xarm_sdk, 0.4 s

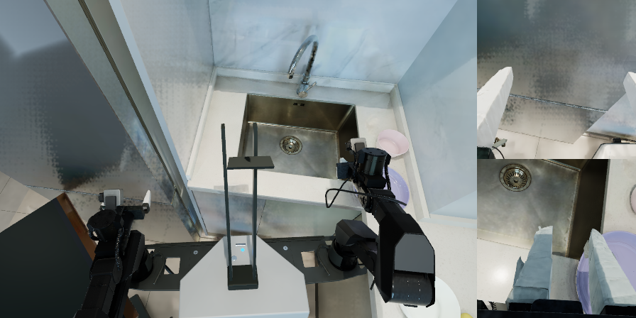R 228 -367 155, 77 -16 -62, -4 -98 21, 31. L 145 335 140, 93 3 -36, 1 -100 -5, 101. Camera -176 23 904, 49 -3 -87, -5 -100 1
right.set_servo_cartesian([228.1, -367.0, 154.7, 161.5, -49.3, 11.9])
right.set_gripper_position(261)
left.set_servo_cartesian([145.0, 335.0, 140.3, -172.2, -68.4, -6.8])
left.set_gripper_position(850)

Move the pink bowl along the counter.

right.set_servo_cartesian([321.4, -448.4, 132.9, 162.0, -33.1, 6.1])
right.set_gripper_position(254)
